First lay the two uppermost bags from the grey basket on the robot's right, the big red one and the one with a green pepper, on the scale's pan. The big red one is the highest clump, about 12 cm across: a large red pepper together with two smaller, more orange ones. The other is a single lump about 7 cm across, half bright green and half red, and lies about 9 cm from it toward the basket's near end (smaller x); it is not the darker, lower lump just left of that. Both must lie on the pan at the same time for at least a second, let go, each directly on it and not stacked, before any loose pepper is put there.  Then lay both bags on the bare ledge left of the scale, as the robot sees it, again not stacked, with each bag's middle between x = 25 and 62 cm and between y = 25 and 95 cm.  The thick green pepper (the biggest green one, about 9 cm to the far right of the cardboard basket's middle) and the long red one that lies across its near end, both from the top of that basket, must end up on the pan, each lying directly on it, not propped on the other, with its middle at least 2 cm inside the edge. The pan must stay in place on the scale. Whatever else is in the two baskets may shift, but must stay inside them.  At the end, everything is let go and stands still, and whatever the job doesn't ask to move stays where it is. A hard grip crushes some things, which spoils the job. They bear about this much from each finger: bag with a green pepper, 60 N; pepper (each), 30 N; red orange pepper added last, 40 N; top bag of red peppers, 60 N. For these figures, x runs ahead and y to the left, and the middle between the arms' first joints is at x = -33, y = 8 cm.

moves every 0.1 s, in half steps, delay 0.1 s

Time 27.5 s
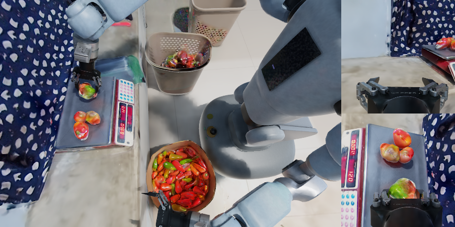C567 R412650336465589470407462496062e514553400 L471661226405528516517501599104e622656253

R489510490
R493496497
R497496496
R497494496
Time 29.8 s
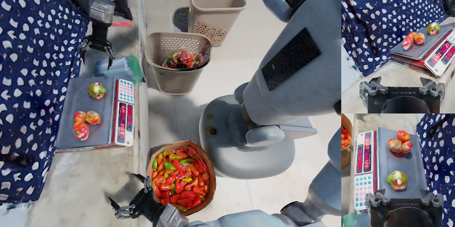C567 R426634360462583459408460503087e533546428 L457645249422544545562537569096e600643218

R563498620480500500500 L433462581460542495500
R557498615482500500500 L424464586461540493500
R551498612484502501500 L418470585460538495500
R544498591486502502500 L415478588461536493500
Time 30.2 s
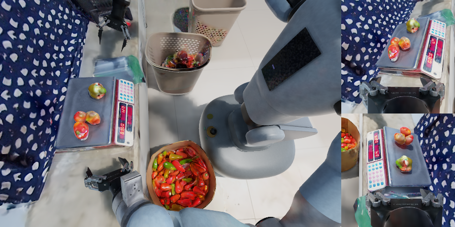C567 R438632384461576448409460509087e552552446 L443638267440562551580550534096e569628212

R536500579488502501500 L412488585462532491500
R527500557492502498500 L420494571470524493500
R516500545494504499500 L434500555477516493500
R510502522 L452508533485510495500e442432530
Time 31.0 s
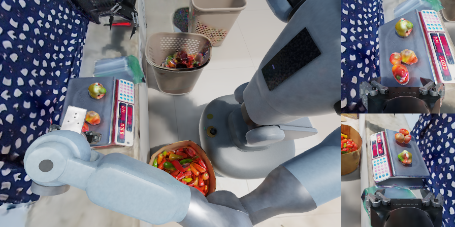C567 R445631399459570442410459514087e564557453 L421635290458581541587548493096e533602229

R503506504 L498508490
R503506504 L498508490
R501504503 L500508491
L501506494
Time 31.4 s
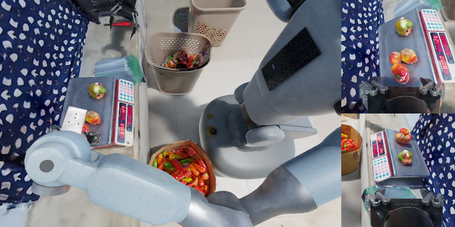C567 R445631399460571442410460514087e564557453 L421635290458581541587549494096e533602229

L499504497
hold
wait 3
L490522513
L479546526500502500500
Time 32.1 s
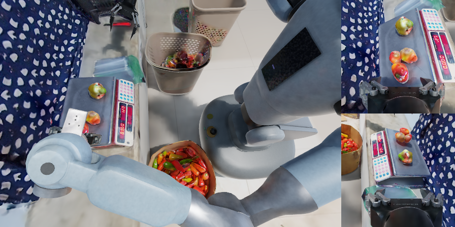C567 R445631400460571442410460514087e564558453 L421636289457581541587549495096e533603229

L473568538
L469576538500502500500
L474568532
L480558524e486496531
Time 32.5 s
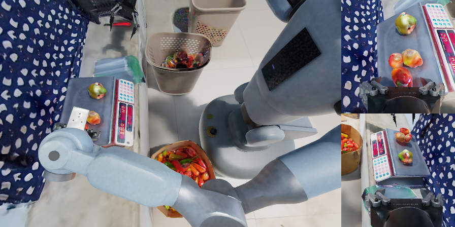C567 R445631400460571442410460514087e564558453 L415648297457580542586550493096e530604236

L483540517e487490523
L486528511
L492512507498502499460
L498504504498502499460
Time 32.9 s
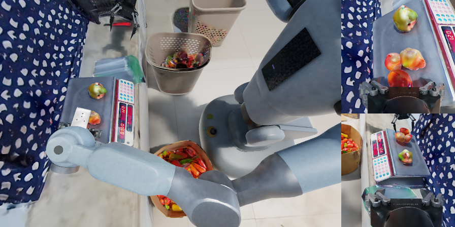C567 R445631400460571442409460514087e564558453 L412656300458580542587549493091e529604241

L497498501500500500460
L499498502500500500472
L501500503500500500481
L501500503500500500483
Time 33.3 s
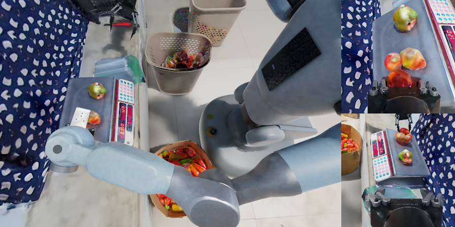C567 R445631400460571442409460514087e564558453 L411656300458581542587549493057e528604241

L501500503500500500483
L501470494500500500470
L502442486500500500470
L505424443501496503470
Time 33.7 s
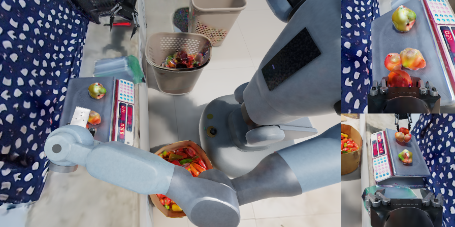C567 R445631400460571442409460514087e564558453 L412654299459581541587548492056e529603240

L512424408501492503490
L522460373501486503490
L527484367501486503490
L534506361500486500490
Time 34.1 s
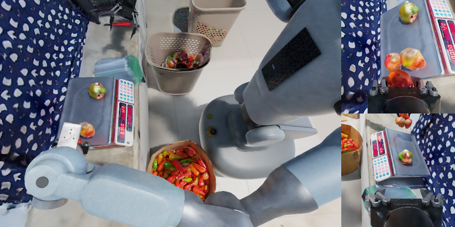C567 R445631400460571442409460514087e564558453 L416644279455581538587549498056e534601227

L533506363502484501490
L533502363502484501490
L532502360499484502490
L531502362499486502490
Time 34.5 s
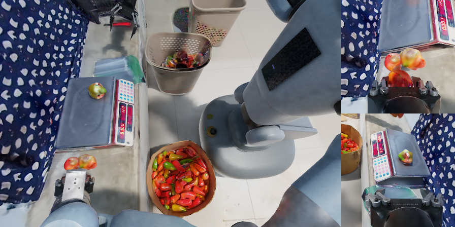C567 R445631400460571442409460514087e564558453 L423646249452581533587548508056e546603212

L531502362502486501490
L530508360502484501490
L529516357501482503490
L525548375499486502490
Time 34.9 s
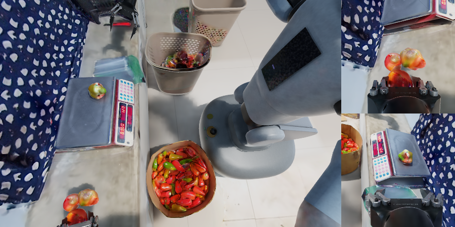C567 R445631400460571442409460514087e564558453 L429648221448581528586549517056e556603203

L522574391500490500490
L515600425
L508610444
L504600473
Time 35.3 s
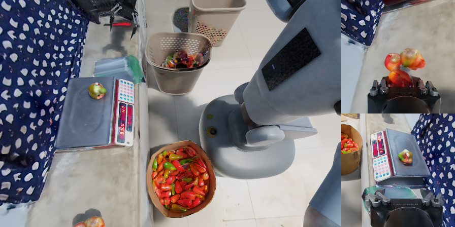C567 R445631400460571442409460514087e564558453 L433664202446581525584549522056e562606200

L503586488
L500556496
L501542498
L499518497
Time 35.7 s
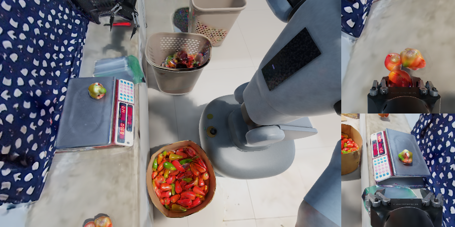C567 R445631400460571442409460514087e564558453 L433680199447581525584549522056e560610203

L500504500
hold
hold
L498496499500500500540
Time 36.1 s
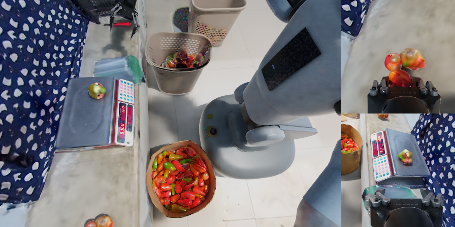C567 R445631400460571442409460514087e564558453 L434681199447581525584549522056e560610204

L500496500500500500540
L501496498500500500533
L501498498500500500514
L518476491
